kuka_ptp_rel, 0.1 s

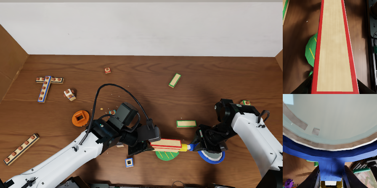R joints -5 86 54 -75 -27 78, 182 -194 102, -21 47 -85, -98 -8 20, 23. L joints -39 77 48 -34 39 33, 175 -17 140, -10 -71 -69, -97 -8 22, 32. Camera 54 4 754, 49 3 -87, 3 -100 -2

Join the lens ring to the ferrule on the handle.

R: PTP_REL {A1 0.04, A2 -0.01, A3 -0.08, A4 0.10, A5 -0.01, A6 0.05}
R: GRIP(0.0)
L: GRIP(0.0)
